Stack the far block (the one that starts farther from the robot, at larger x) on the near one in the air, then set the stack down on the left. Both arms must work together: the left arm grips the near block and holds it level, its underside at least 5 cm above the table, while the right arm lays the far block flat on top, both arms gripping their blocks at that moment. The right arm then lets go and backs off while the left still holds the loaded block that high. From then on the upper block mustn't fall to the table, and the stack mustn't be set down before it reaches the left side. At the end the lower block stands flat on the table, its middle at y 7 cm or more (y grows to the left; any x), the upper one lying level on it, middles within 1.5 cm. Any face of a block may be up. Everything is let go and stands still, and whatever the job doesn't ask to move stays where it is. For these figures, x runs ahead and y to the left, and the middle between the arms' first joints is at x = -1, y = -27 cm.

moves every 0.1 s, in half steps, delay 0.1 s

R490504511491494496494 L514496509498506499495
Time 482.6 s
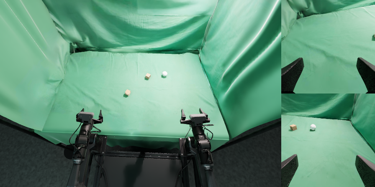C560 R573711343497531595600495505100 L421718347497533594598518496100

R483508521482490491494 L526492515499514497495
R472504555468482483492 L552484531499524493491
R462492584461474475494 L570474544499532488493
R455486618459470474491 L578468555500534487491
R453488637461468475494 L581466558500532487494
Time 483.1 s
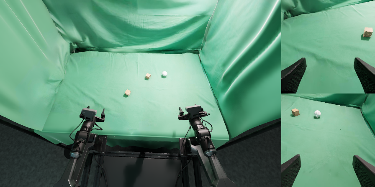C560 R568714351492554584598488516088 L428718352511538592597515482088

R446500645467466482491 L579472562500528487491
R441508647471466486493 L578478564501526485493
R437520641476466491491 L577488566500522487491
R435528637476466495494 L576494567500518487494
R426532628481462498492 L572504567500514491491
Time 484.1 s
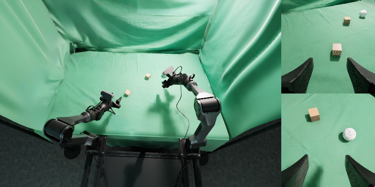C560 R540725408465580549576493565061 L459722375542543580589500454060

R395524585503452517500 L555536548
R406518568505456518500 L545534539503502499500
R427508543505464513500 L533522529
R445502527506472512500 L524516520503502499500
R467498513504484506500 L514506513
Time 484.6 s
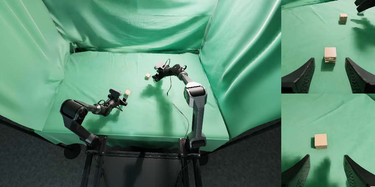C560 R522731425445574538556499583057 L468731383544544578587500451056

R480496504502490505500 L507500508
R489494499501494503500 L506496505
R490494498 L505496504
R492494498 L505496504
R495494497 L505494504
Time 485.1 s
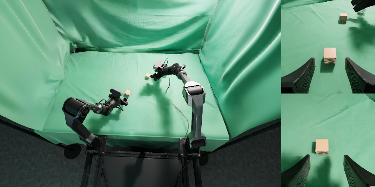C560 R520732426441573536552500585057 L469732384544544578587500451056

R495496497 L505496504
R496496498 L503498504
hold
hold
hold
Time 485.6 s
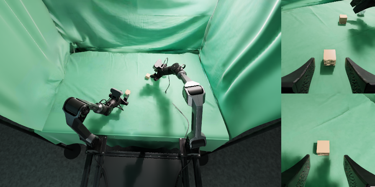C560 R519731426441572535551500586057 L470731384545542579587500451056

hold
R487512498 L506510507
R476524500 L508522515
R466538506 L513534524
R463552513 L517542530502498501500
R469546518 L513538528
R476536522 L510530525
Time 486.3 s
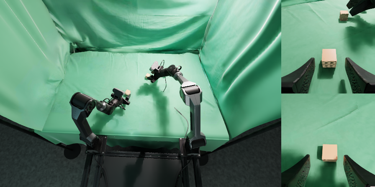C560 R512737426439572533549501587057 L472738388545543579587501450056

R486522520 L506520516
R494514517 L503512512
R498508513 L501506507
R502504510 L498502504
R503500508
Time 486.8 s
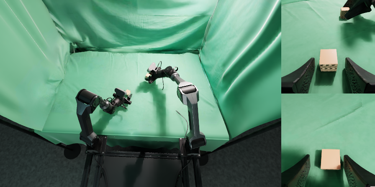C560 R509742427439572533549501587057 L474741391544542579587501450056

R505500509
R505500509 L497500501
R504500506 L497500501
R503500504
hold
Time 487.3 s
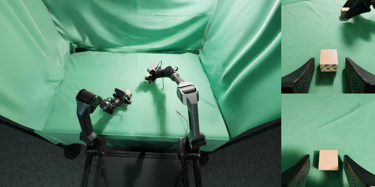C560 R510742428440572535550500587057 L474741391544542579587501451056

hold
hold
R501500498499500502460 L500500500500500500460
R501500498499500502460 L500500500500500500460
R501500498500500500460 L500500500500500500460
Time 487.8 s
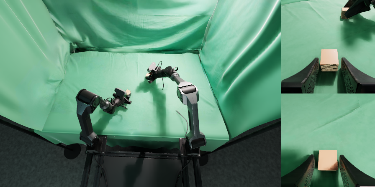C560 R510742429440572535550500586036 L474741391544542579587501451035

R501502498500500500472 L500502500500500500472
R501502498500500500472 L500502500500500500472
R503502499500500500472 L500500500500500500472
R500486496 L498490499500502500490
R498470495 L497480501
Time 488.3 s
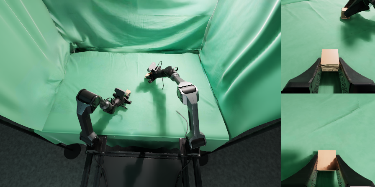C560 R509742429440572535550500586029 L474741391544542579587501451028

R489436481500492500490 L496464503500514500490
R482408469500486500490 L495452506500526500490
R460390445500476500490 L492448512500536500490
R441384428500470500490 L491450514499542502490
R424396413500468500490 L489454515499544502490
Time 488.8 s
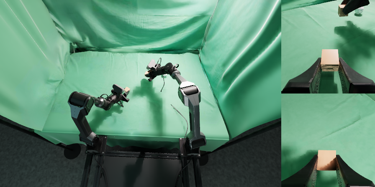C560 R506729424438572531544499590029 L472734393554541573580501440028

R415410404500466500490 L486458515500544504490
R404428403498466499490 L482462520500544504490
R399440405498468499490 L475464524500542504490
R403458425500474500490 L475472524499538502490
R409472444500480500490 L477484520497534501490
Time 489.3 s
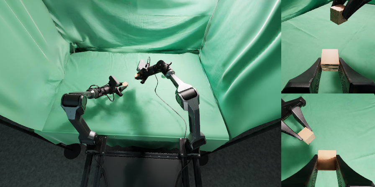C560 R487714406432572516522500597029 L469725399574541554558503419028

R432484470500488500490 L482494516496524500490
R451498486 L485498513497516501490
R475506492 L490500506497508501490
R492504498 L494500504
L495500502
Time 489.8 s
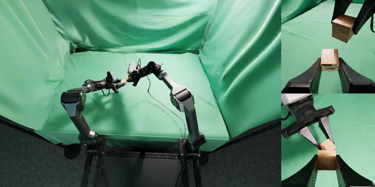C560 R475712400431572511515499599029 L467723402581542542545503411028

L495502502
L495502502
L495502502
L496500500
hold
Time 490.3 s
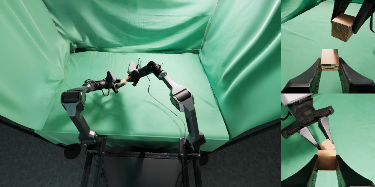C560 R475712401431572511515499599029 L467723402581542542545502411028

hold
hold
hold
hold
hold
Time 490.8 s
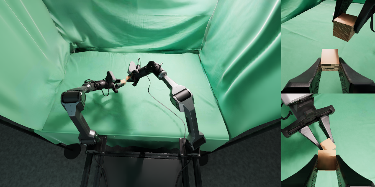C560 R475712400431572510515500599029 L466723402580542542545502411028

R482500505
R465498508
R454502509503500499490
R446508506
R458516504
R470524503
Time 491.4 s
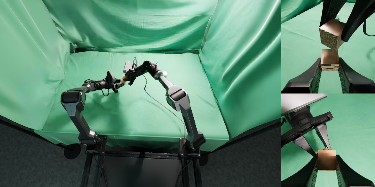C560 R467712403432572512515498599029 L466723402580542542545502411028

R484524501
R492520503
R496514505
R496510505
R496508503
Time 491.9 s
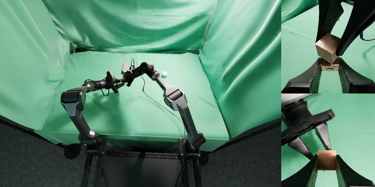C560 R465716403432573511515499599029 L466723402580542542545502411028

R497508501
R497508501
R498508499
R498508499
R498506499
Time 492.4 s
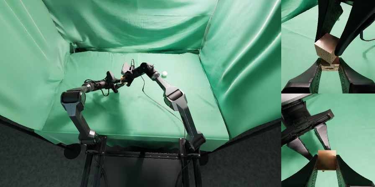C560 R465717403432572511515499599029 L466724402580542542545502411028

R500506500
R500504500
R501504498
hold
hold
hold
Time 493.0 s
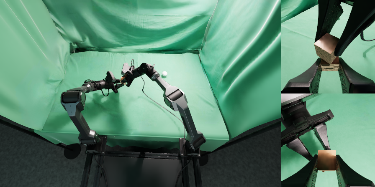C560 R464717403432572512515498599029 L466724402580543542546502411028

hold
R500502500499500497530
R500502500499500497530
R500502500498500499525
R500492500499500502506
R498490499 L496500505
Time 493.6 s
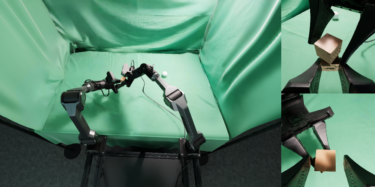C560 R465719403433573512515498599057 L467724401581542541545502411028

R498492499 L496500503
R498492499 L496500503
R505484498501502503509 L498500504
R510476498501502503509 L496500503
R526458492502502501514 L496500503
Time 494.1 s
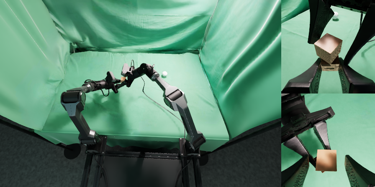C560 R465718403433573511514499599064 L467723401581542541545502411028

R541442488500500500511
R572440461500500500506
R598444438 L498502504
R594466434
R574480442
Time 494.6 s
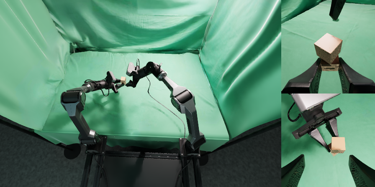C560 R476708394433574508514501599076 L466723401581542542545502411028

R543492470506504501500
R524496491506504501500
R511496505
R506496510
R506496510
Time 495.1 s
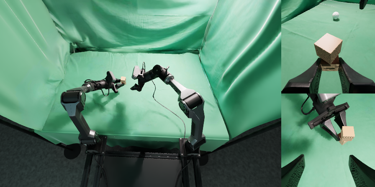C560 R483706387433573509514500599076 L466723402581542542545502411028

R506496510
R507498508
R505498504
hold
hold
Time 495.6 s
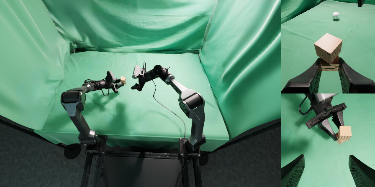C560 R483706388432573511515498599076 L466723402581542542545502411029

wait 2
L485502499500498500490
L471502500500494500490
L445502500500488500490
L426502498500484500490
L407500496500476500490
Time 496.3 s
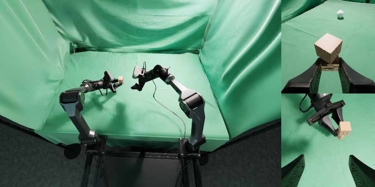C560 R483706388432573512515498599076 L460724403578542546550502414029

L396498495500472500490
L390498494501468498490
L386498497501466498490
L388500498501466498490
L388504498503466499490
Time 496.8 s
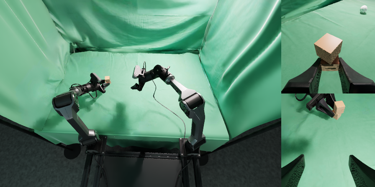C560 R483706388432573512515498599076 L436725404564544563570501428029

L390516499503468499490
L392526499503470499490
L419546497501482498490
L446562497501492498490
L475560497
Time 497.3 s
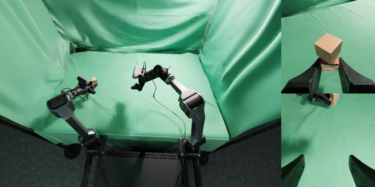C560 R483706388432573512515498599076 L413730405549544576584501446029

L491552500
L500536500
L504526502
L504518500
L504512500
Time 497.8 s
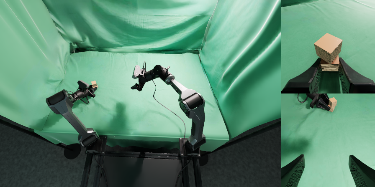C560 R483706388432573512515498599076 L410741405548544576584502446029

L505506498
L505504498
L504504497
L504504497
L504504497
L504504497
L504504497
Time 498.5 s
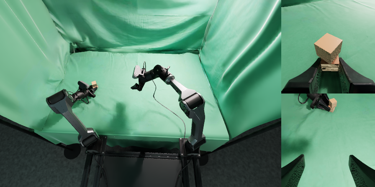C560 R483706388432573512515498599076 L410741405549542576584502446029

L504504497
L504504497
L504504497
L504504497
L504504497
L504504497
L504504497
L501502498
L501502498
L503502499
L501502498
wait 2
L501502498497500501531
L501502498497500501531
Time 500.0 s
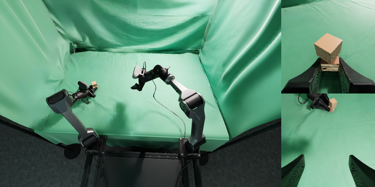C560 R483706388432573512515498599076 L411741405549542576584502445031

L501502498500500500525
L499494502503500499506
L498492504
L498492504
L498492504
L494486495503500499519
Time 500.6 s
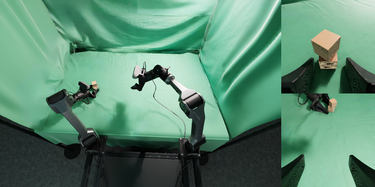C560 R483706388432573512515498599076 L411743405549543576584501445058

L488480488502500501519
L475452464500500500509
L464428445
L470424450
L480432462
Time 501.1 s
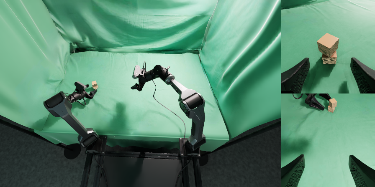C560 R483706388432573512515498599076 L407735399549543576584502445076

L494458480
L499478488
L500492496
L499494497
L498494499
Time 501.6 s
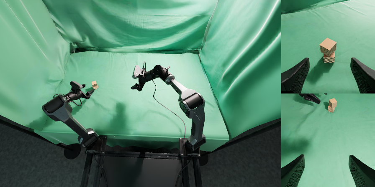C560 R483706388432573512515498599076 L405729396549543576583501445076

L498494499
L498496499
hold
hold
hold
hold
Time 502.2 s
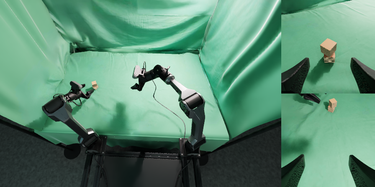C560 R483706388432573512515498599076 L405728396549543576584501445076

hold
hold
hold
hold
hold
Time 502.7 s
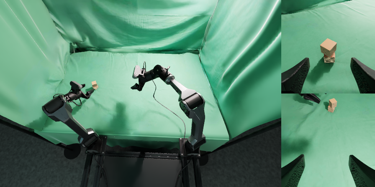C560 R483706388432573512515498599076 L405728396549543576584501445076

hold
hold
hold
hold
hold
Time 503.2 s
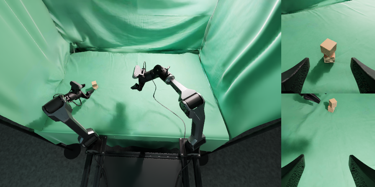C560 R483706388432573512515498599076 L405728396549543576584501445076

done
